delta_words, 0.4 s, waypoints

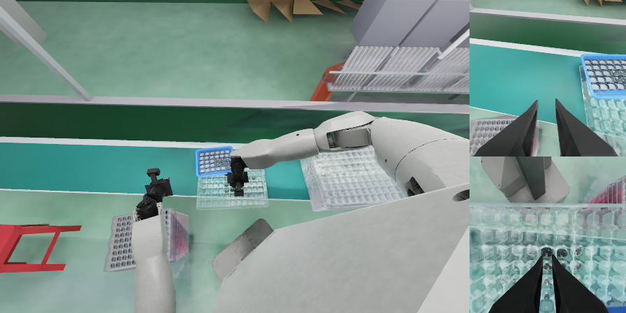R 10 857 242, 1 94 -34, -100 0 -5, 15. L -337 757 253, -10 65 76, 99 0 13, 29. Base. Head -38 63. Camera 900, -1 89 45, 100 1 0

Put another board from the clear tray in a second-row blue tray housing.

R down 10 near 6 tipaway 0 close 1 L right 0 open 2 B500500500 E500500
